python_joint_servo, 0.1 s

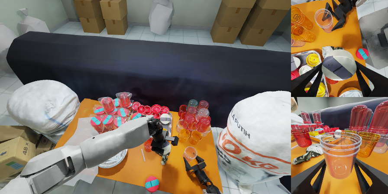R joints 18 -8 0 66 -7 37 23, 430 -225 57, 93 36 -9, 37 -93 1, 71. L joints 39 30 -74 -89 -10 28 65, 444 -40 199, -18 -34 -92, -93 36 4, 81. Torso joints -519. Base. Camera 158 60 965, 66 1 -75, 0 -100 0
right.servo_j([0.308, -0.146, 0.006, 1.150, -0.124, 0.653, 0.409])
right.gripper.move(0.071)
left.servo_j([0.681, 0.522, -1.285, -1.559, -0.180, 0.487, 1.129])
left.gripper.move(0.081)
torso.move(-0.519)
base.move(0.000, 0.000, 0.000)

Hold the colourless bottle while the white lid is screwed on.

right.servo_j([0.321, -0.118, 0.022, 1.166, -0.091, 0.653, 0.378])
right.gripper.move(0.030)
left.servo_j([0.701, 0.484, -1.323, -1.552, -0.226, 0.531, 1.128])
left.gripper.move(0.040)
